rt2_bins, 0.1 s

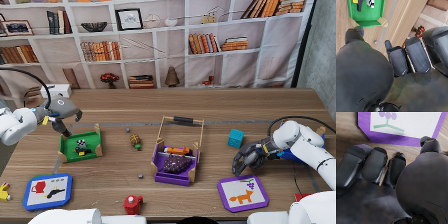R 451 -235 33, -58 42 -70, -74 10 67, 42, tips -63 -138 232, -62 -192 232, -28 -136 138, -7 -141 132, 7 -152 120. L 546 383 228, 29 21 -93, 93 -28 23, 50, tips -70 137 222, -70 198 222, -32 148 126, -15 158 120, 5 162 111. Camera -182 47 963, 73 -2 -68, -4 -100 -1

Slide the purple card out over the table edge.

0 126 128 128 128 128 128 146 128 128 128 128 128 128 128 128 128 128 128 128 128 128 128 128 128 128 128 128 128 114 128 128 128 128 128 128 128 128 128 128 128 128 128 128 128
